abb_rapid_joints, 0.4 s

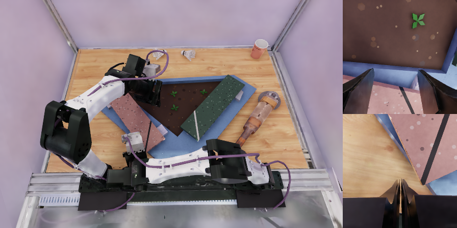R joints 92 130 100 -46 53 72, 100 173 63, 79 18 -58, 21 -98 -1, 0. L joints -23 94 68 -36 17 -2, 322 115 115, 31 -46 -83, -47 -84 28, 62. Camera -122 44 838, 46 -1 -89, -2 -100 0
T_ROB_R: MoveAbsJ [92.0,129.6,100.3,-45.9,52.9,72.2], vmax, fine, tool0;
T_ROB_R: g_MoveTo 0.0;
T_ROB_L: MoveAbsJ [-23.5,93.7,68.3,-35.6,17.4,-2.0], vmax, fine, tool0;
T_ROB_L: g_MoveTo 62.1;

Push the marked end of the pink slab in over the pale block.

T_ROB_R: MoveAbsJ [92.0,130.4,101.1,-47.1,53.2,72.1], vmax, fine, tool0;
T_ROB_L: g_MoveTo 61.7;
